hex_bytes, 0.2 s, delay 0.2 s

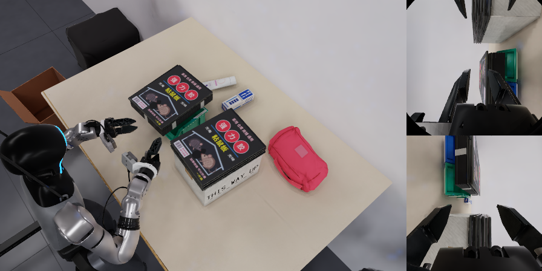R -145 1000 606, 26 18 95, 17 -98 14, 81. L -235 991 695, 98 -1 17, 1 100 0, 32. Camera 1151, 0 84 55, 100 0 0

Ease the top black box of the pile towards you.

70884774C8997B886D0039457AE8BB8028877F09B1
